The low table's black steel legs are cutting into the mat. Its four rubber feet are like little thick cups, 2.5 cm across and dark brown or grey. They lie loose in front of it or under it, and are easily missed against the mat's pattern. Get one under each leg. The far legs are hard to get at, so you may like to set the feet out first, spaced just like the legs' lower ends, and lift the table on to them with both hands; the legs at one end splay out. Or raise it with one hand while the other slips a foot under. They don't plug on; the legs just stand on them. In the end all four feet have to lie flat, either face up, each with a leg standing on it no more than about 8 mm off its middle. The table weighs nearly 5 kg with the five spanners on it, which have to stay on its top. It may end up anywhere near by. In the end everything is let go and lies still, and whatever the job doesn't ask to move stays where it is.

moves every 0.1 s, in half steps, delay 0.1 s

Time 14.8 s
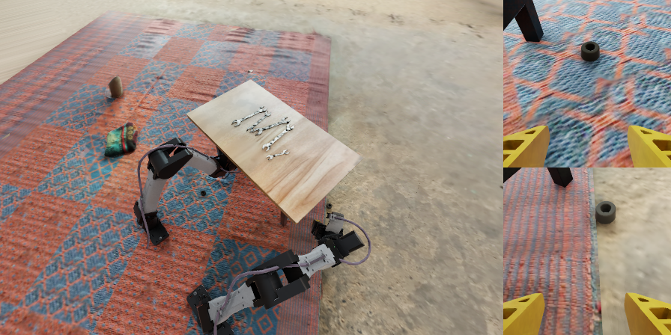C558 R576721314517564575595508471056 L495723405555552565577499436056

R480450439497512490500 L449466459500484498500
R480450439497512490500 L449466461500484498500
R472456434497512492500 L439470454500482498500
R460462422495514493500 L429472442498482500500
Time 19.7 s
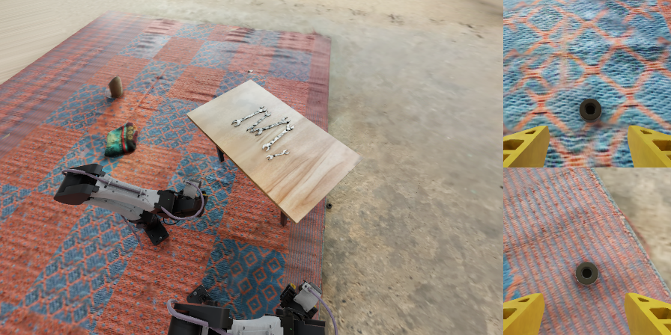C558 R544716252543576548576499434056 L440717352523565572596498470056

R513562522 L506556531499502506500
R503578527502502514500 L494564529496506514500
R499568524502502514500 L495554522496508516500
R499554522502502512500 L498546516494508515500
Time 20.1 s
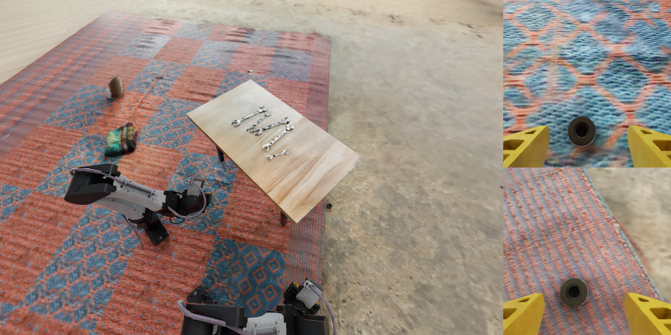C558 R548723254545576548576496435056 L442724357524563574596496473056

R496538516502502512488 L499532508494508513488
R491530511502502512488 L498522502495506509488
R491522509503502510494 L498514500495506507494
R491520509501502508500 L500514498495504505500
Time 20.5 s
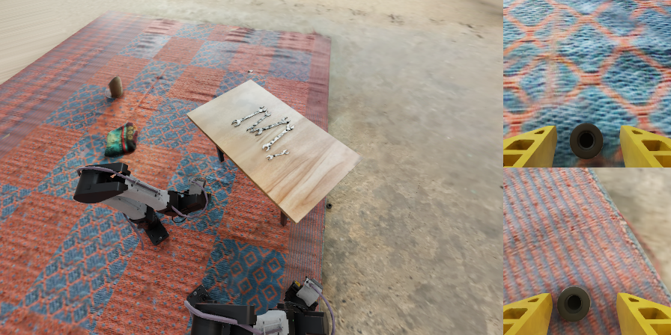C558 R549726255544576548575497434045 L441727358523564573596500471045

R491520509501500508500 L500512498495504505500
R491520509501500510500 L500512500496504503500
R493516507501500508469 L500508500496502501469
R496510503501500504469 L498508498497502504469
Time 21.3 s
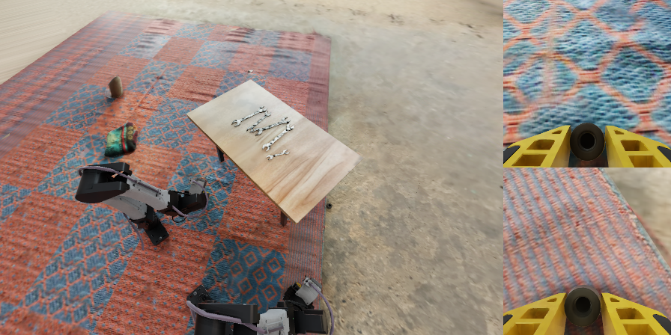C558 R548728256542577548575500434022 L442728358523565572595500470023

R494474497 L497478492
R489446492 L496452483
R487426521 L524432501499508494490
R504410549500498486490 L567418525503516480490
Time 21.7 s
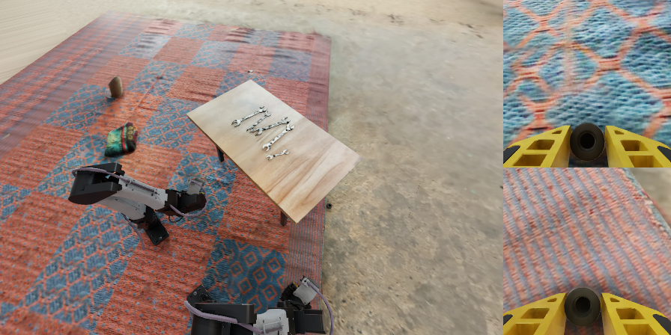C558 R543726257536580548575506434022 L436726357517569570595508469023

R512422574500500484490 L591428548505522480490
R512444580502504488490 L585448560506528489490
R512460576501508490490 L579466561504532497490
R518464549501510490490 L558476538502526502490
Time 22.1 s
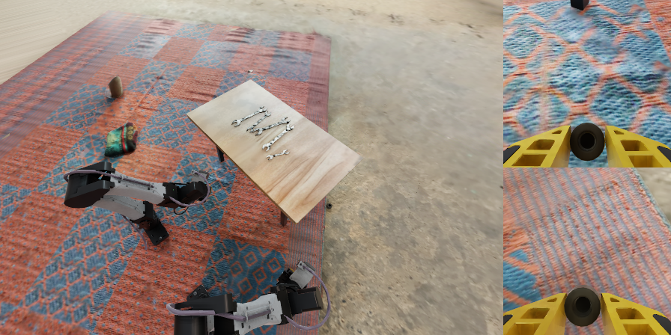C558 R541720271535580549578504438022 L447719366529567568592500462023

R516464548501510490490 L564476539504528501490
R519460559502510488490 L572470550504528497490
R518458577502508486490 L580468563505528495490
R523460553504508488490 L565468545505524495490
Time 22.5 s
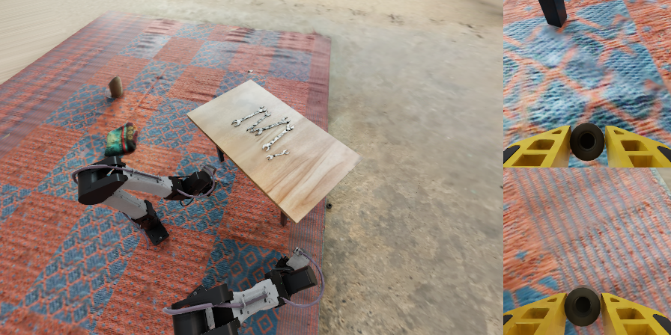C558 R539719282535580548578503438022 L454720373534569564587501452023

R525470554504510488490 L567474543505524495490
R524482562501510490490 L568480549505524493490
R518488575501506492490 L573482558507522493490
R522484547503508492490 L557478540507518493490
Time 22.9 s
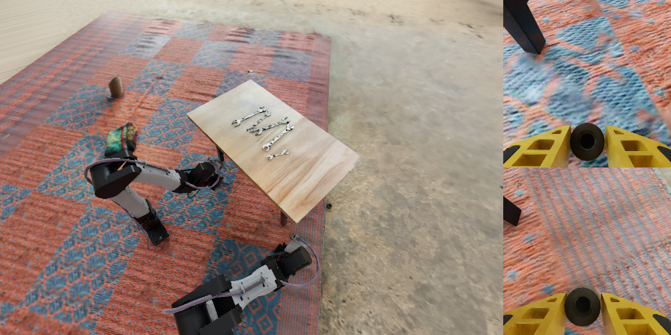C558 R538720293536580548578502438022 L461722380540570559582501443023

R533494528503510492490 L548486531507514493490
R538502519503510490490 L542492530507508493490
R536510521503506492490 L540498533507504493490
R530508518503504492490 L536496531507502493490
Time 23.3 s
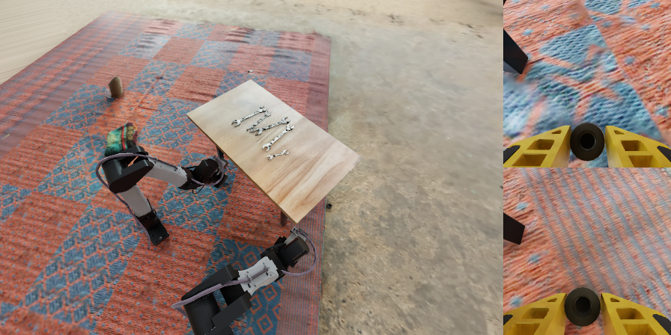C558 R540723297537580547577502436022 L465725382542570557579502439023

R528498516503504492490 L533488528507502491490
R528492516503502490490 L531484526507500491490
R528490516503502490490 L531480524507500491490
R528490514503502490490 L529484524507500493490
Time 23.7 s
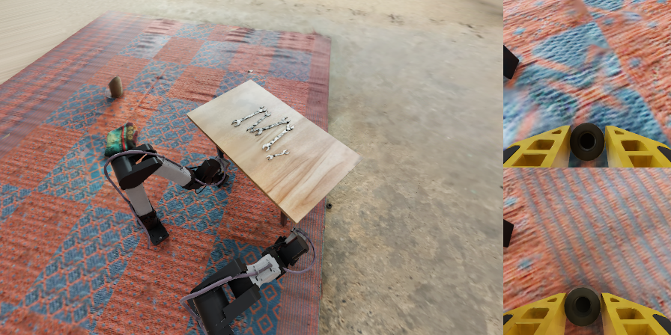C558 R541727298537580547576502436022 L467728385543569558579501439023

R528492514503502490490 L525488521505500493490
R528492514503502490490 L523492521505500495490
R525492511503502492490 L520494519
R519492507501502494490 L516494514
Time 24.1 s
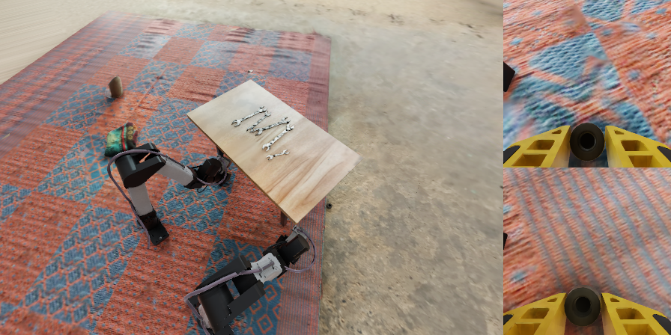C558 R543728300539579548576502436022 L468728386544568559579501439023

R516492504 L513494510
R514492504 L513494508
R514492504 L511494508
R514492504 L509494507
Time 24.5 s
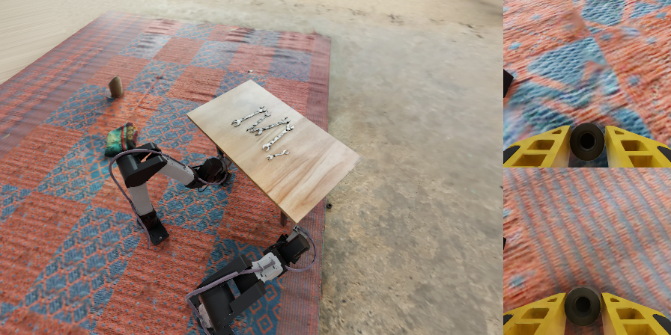C558 R544728300539579548577502436022 L469728387545567559579501439023

R512492502 L507494505
R510494501 L505494505
R508494501 L504494503
R506494501 L504494503
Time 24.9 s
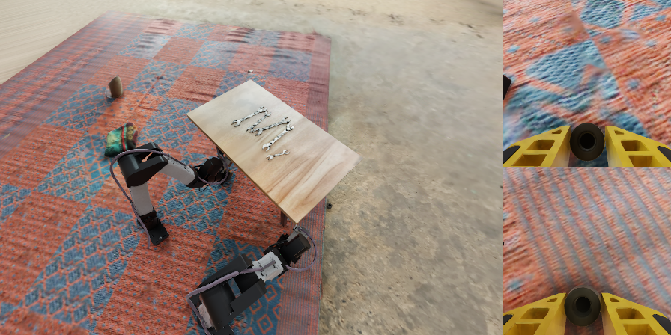C558 R545728300540578548576501435022 L470728387545567559579501439023

R504494501 L504494503
R504494503 L504494503
R502494502 L504496503
R502494502 L502496502
R500496500 L502496502
L502496502
L502496502
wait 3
R502498500500500498528 L500498500500500500527
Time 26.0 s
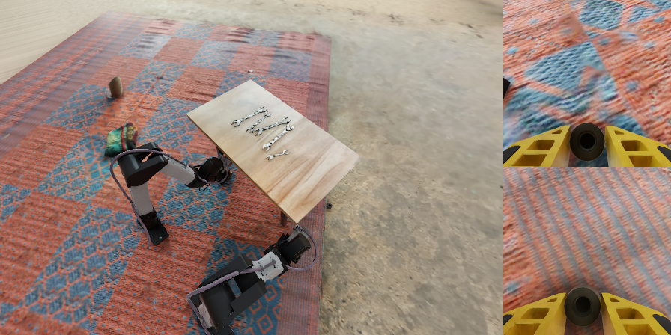C558 R545727300541578548576500435027 L470727388545567559579500439028

R502498500500500498528 L502498500500500498528
R500498500500500500517 L502498500500500498517
hold
hold
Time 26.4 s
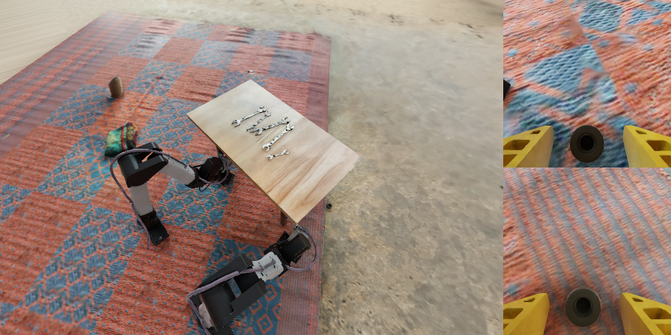C558 R545727301541578548576500435049 L470727388546567559579500439049

hold
R492468487500500500507 L486472486500500500507
R483438476500500500507 L471444474500500500507
R493410477508502501540 L454424480497502492540
R508402483516502504538 L445422491492502481538
